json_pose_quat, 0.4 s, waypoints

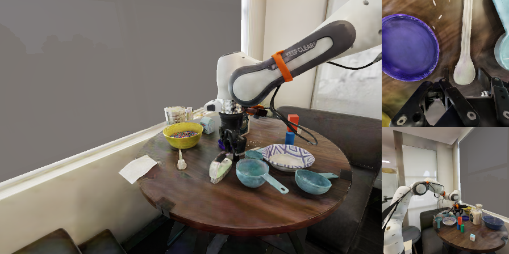R 638 97 10, 0 1 -100, -91 41 1, 53. Camera 302 599 374, 68 -63 -38, -70 -70 -9
{"arm": {"position": [0.638, 0.097, 0.010], "rotation": [0.000, -0.541, 0.841, 0.005], "gripper": 0.053}}

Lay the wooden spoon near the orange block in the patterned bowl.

{"arm": {"position": [0.636, 0.097, 0.012]}}
